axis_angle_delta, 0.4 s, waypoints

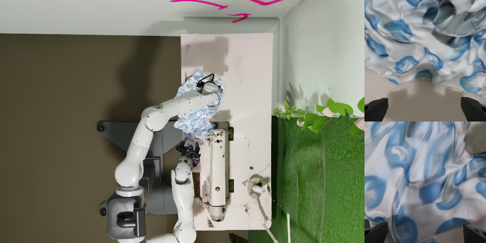R 310 312 89, 24 62 -75, 93 -37 -1, 59. L 425 646 122, 9 27 -96, -96 27 -2, 59. Camera 262 484 1988, 0 -3 -100, 100 -2 0

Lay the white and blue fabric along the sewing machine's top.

right position: 1.1 1.0 -0.7; rotation: -0.86 0.49 0.14 3.1; gripper: 5.3
left position: -0.5 -0.1 -2.3; rotation: -0.12 -0.51 -0.85 0.3; gripper: 5.3
